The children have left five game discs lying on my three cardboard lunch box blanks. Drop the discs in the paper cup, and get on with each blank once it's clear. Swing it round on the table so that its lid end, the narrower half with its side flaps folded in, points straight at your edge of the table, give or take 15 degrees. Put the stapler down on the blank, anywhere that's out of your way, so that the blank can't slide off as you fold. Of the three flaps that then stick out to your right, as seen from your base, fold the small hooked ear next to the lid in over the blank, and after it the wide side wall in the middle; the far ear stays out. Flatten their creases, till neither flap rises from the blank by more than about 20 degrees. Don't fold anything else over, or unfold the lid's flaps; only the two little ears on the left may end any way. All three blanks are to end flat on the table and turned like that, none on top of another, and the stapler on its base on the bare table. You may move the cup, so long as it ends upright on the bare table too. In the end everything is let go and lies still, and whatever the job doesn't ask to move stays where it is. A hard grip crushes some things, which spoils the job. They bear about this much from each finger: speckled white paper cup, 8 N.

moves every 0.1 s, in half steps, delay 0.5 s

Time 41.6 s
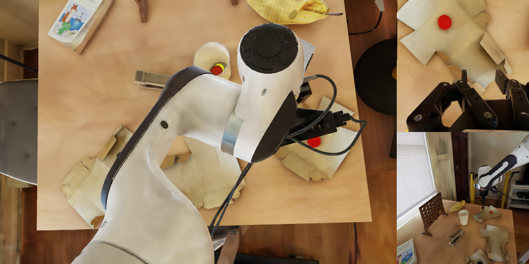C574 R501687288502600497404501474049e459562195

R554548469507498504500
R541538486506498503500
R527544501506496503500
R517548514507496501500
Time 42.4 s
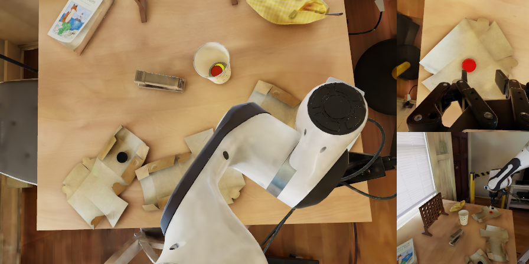C574 R519696271501600497404500474049e465561193

R512532522507498504500
R513530524509498503500
R513530527509498503500
R512528525507498504500
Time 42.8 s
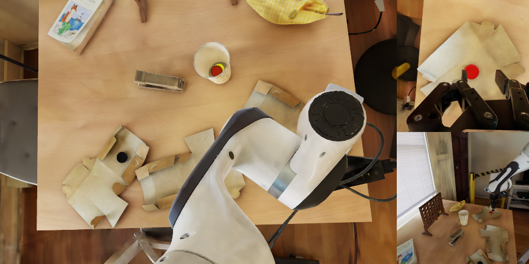C574 R520702269501600497404501473049e466563195

R511524524506498503500
R511518527506498503500
R512514528509498503500
R511512529509498503500
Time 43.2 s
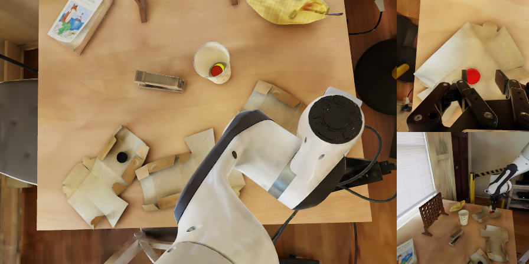C574 R520705269501600497404501473049e467565196

R511512529507498504500
R511512527506498503500
R511510524
R509508517
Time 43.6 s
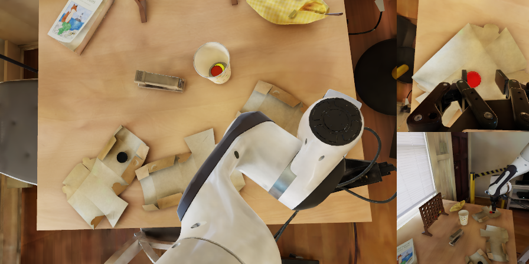C574 R520707268501600497404500473049e468566197

R503506511
R500502506
hold
hold
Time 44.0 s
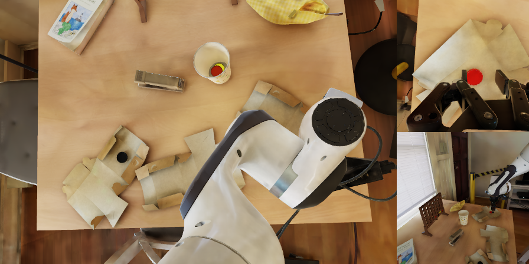C574 R521708271500600499404500472049e469567198

R499496499
R498498496
R498498496
R498498496
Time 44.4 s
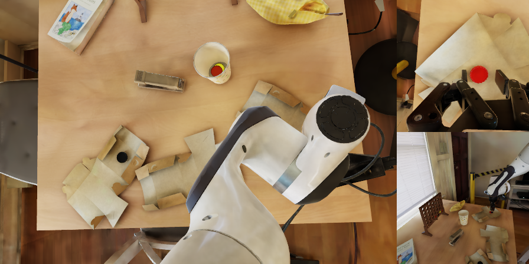C574 R522709272500600500404500472049e470568199

R498498496
R498498496
R498498496
R498498496
R498498496
R498498496
R498498496
R498498496
R498498496
R499510499
R500520500
R501532501
R503542506
R503538508
R503530511
R505520513
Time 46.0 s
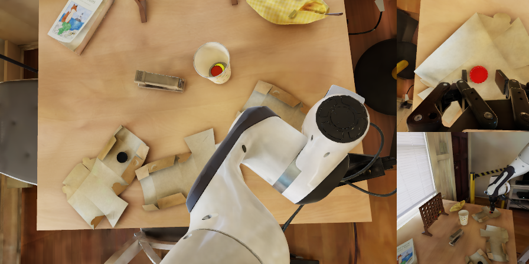C574 R521709272500600499404500472049e470568199

R505514515
R505514515503500500460
R505514515503500500460
R505516513503500500460
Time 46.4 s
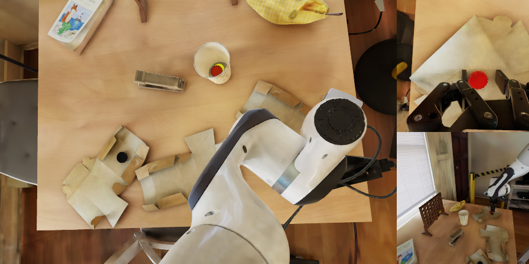C574 R521712271500600498404500473049e470570200

R506518508501498499464
R506520506500498500470
R506520506500500500470
R506520506500500500470
